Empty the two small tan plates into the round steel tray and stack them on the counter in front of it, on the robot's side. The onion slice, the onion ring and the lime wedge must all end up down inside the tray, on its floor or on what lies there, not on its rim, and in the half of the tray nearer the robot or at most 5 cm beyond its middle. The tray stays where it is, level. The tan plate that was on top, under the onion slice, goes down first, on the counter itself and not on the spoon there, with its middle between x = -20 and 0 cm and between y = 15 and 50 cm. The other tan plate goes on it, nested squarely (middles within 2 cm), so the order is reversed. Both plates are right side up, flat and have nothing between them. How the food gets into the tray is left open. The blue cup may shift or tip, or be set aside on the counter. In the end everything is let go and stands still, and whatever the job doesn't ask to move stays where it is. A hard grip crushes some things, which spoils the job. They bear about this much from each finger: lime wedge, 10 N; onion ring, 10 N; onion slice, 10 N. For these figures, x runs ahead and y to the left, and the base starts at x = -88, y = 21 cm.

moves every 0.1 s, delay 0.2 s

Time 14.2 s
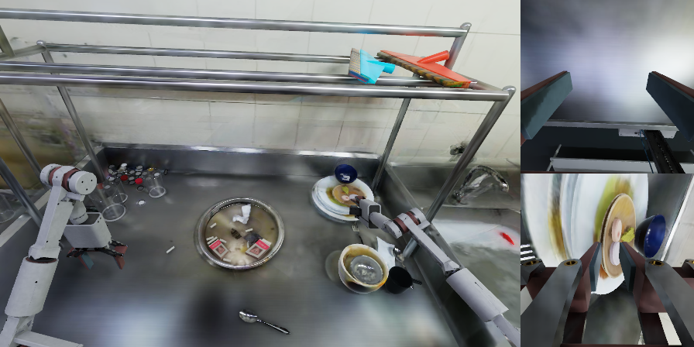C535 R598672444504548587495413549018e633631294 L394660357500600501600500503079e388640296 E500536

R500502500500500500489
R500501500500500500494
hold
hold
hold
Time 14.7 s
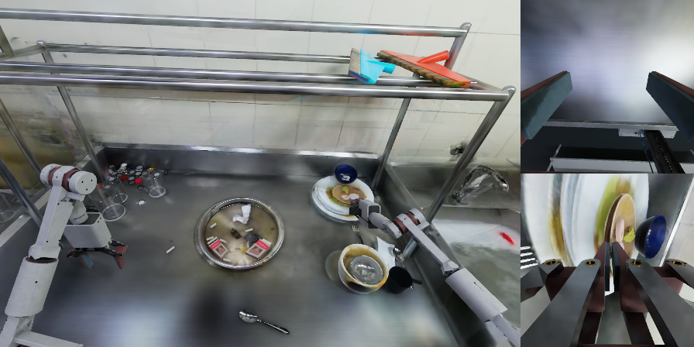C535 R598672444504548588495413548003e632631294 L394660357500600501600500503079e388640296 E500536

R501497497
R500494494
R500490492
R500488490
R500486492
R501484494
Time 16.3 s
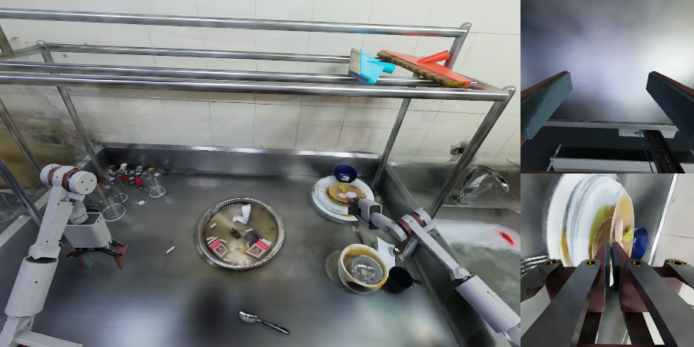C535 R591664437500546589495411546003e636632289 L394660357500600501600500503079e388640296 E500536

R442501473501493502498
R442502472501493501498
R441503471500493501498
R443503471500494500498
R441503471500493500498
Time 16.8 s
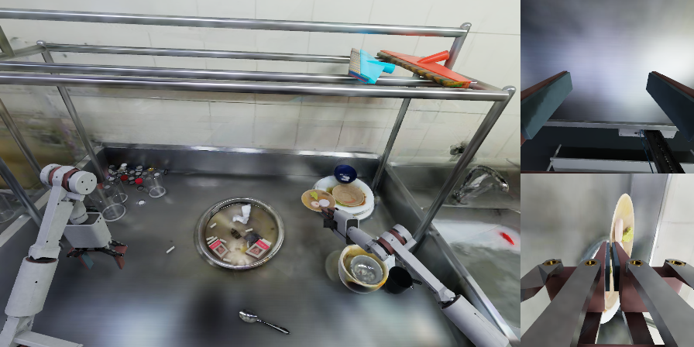C535 R559664422484543589494410543003e629639284 L394660357500600501600500503079e388640296 E500536

R441503471500493501498
R443504472500494501498
R441504471499494500498
R444504473498495502498
R444504475498497505498
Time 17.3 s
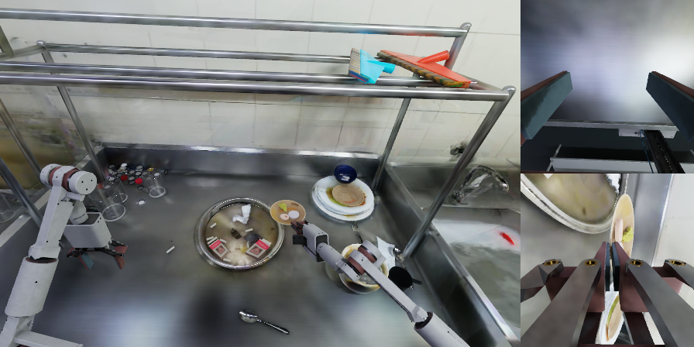C535 R532666408475543587490410542003e618645282 L394660357500600501600500503079e388640296 E500536

R449506477496500507498
R449506478495501510498
R450506480495502511498
R451508480494503511498
R452507481493503512498
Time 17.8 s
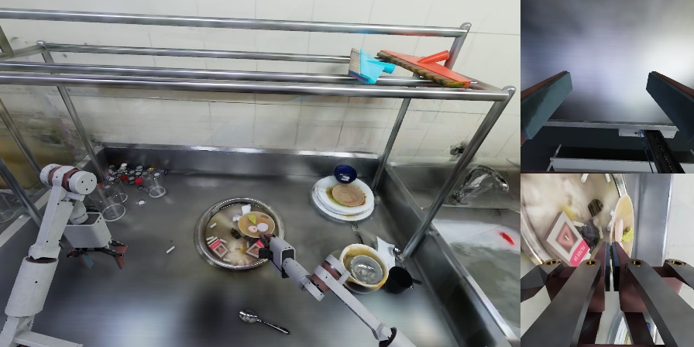C535 R503669395467545583498412547003e600651279 L394660357500600501600500503079e388640296 E500536

R453507482493504512498
R461504486494505512498
R468501490494505513498
R479498497493507514498
R486496501493508514498
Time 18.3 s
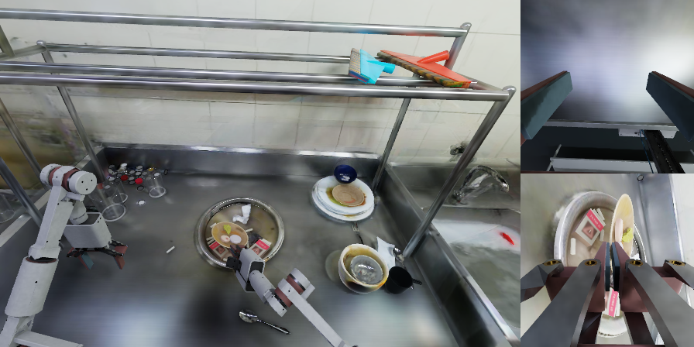C535 R479672386463546581521420556003e579654272 L394660357500600501600500503079e388640296 E500536

R490493503493508514498
R493492504493508514498e487497499
R495491504493508515498e491497501
R496491505493508514498
R498491505493509514498
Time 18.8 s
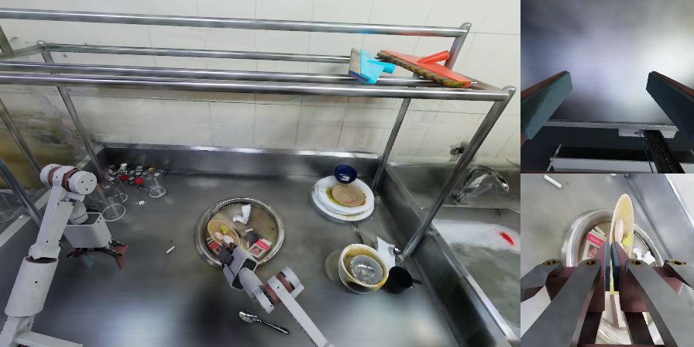C535 R472670386462547580549437560003e568653267 L394660357500600501600500503079e388640296 E500536

R497489504493509515498
R496489503494507513498e494497503
R494488502495506511498e497496508
R492484500497504507498
R488481497498502504498
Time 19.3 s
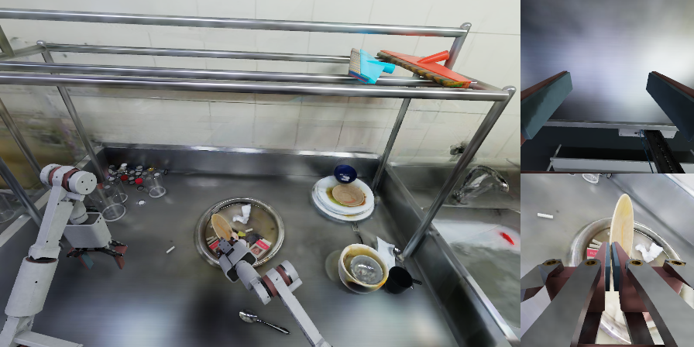C535 R470666389462547580574464557003e561652266 L394660357500600501600500503079e388640296 E500536

R488484492501499499498
R489488488504496496498e511499513
R492497481509490491498e530504515
R497504478513485485498
R500512473514483483498
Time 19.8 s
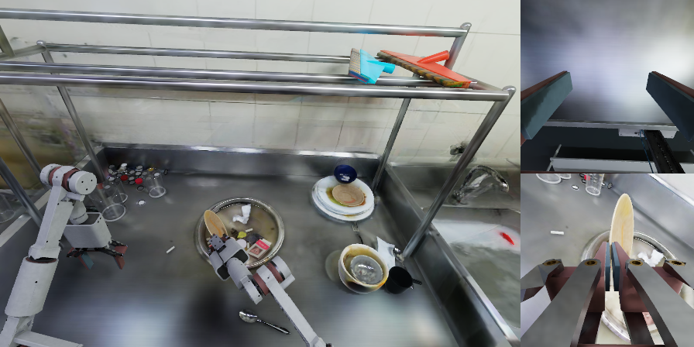C535 R464658385460545580573462557003e562651269 L394660357500600501600500503079e388640296 E500536

R503517470516482481498
R503519469517481480498
R502519469516481481498
R503519469516481481498
R502518469516481481498
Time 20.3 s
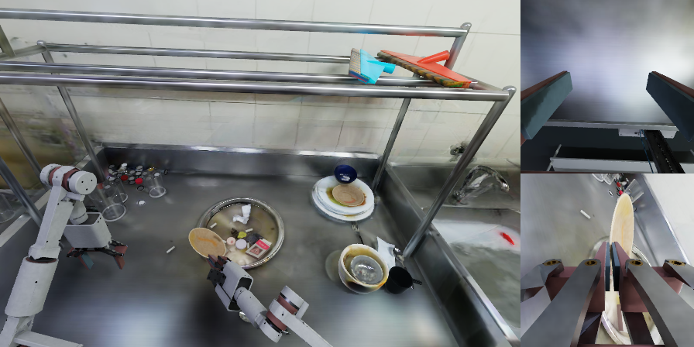C535 R463664371449539577537429560003e582654272 L394660357500600501600500503079e388640296 E500536

R502519468517481480498e529497503
R502518469517481480498e525498499
R502519471514483483498
R501520472512485486498
R500523474509490490498e508505484
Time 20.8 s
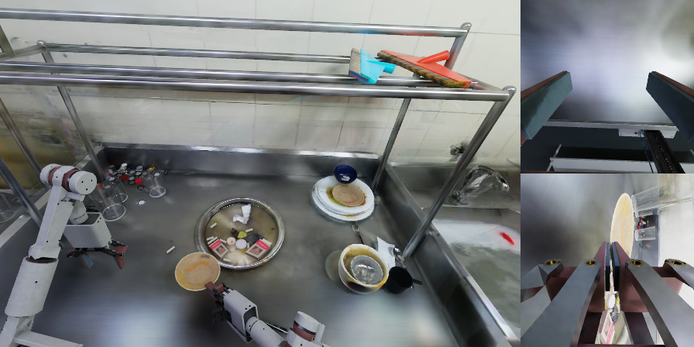C535 R464675352435538566483408535003e600653275 L394660357500600501600500503079e388640296 E500536

R500526475505494494498e500513467
R499526477501498498498
R499525480
R499518486
R499512490e492508469
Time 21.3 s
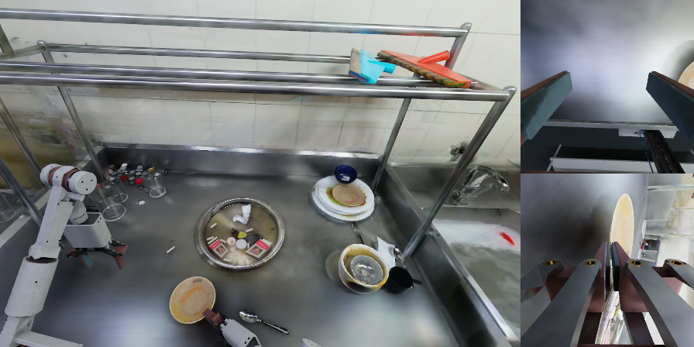C535 R463687339431539562467408521003e604655268 L394660357500600501600500503079e388640296 E500536

R499505496e493506476
R500502498
hold
hold
hold
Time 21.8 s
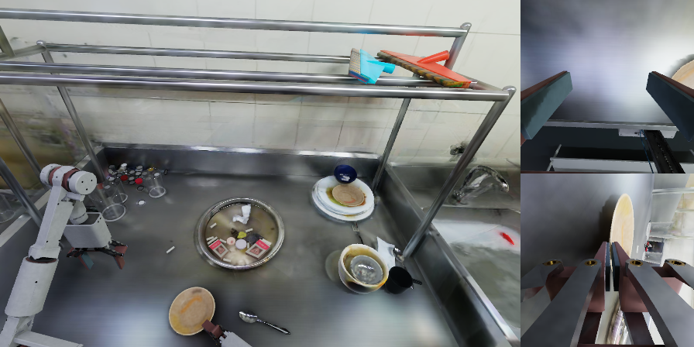C535 R463692335431539561467408522003e602658258 L394660357500600501600500503079e388640296 E500536

R500501500
R500502500
R500502500e495503486
R500502500e494503482
R501503499
R500502500
R500502500
